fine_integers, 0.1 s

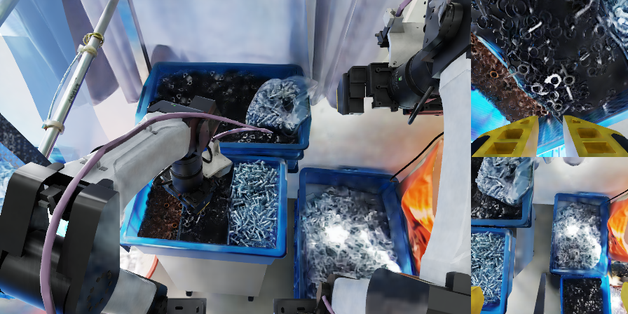R 272 -219 324, 48 -2 -87, 0 -100 2, 94. L 213 101 89, -3 4 -100, -64 -77 -1, 18. Camera -87 9 710, 55 0 -83, 0 -100 0
27199,-21914,32391,30232,132,7801,9440,21325,10113,8918,-29259,10642,685,1809

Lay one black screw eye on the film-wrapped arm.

27206,-21912,32399,30230,134,7808,9440,21387,8829,8413,-29732,9962,128,1704
